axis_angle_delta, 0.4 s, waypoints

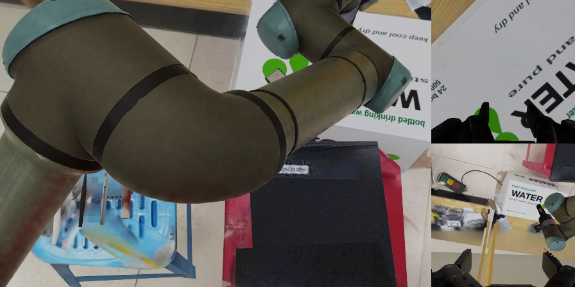R 377 -363 872, 50 0 -87, -2 100 -1, 88. L 644 -121 284, 0 1 -100, -82 -58 0, 50. Camera 146 -8 1285, 30 9 -95, 2 -100 -9

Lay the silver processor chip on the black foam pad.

right gripper: 8.8
left position: -2.6 7.7 0.0; rotation: -0.04 -0.01 1.00 6.0; gripper: 5.0
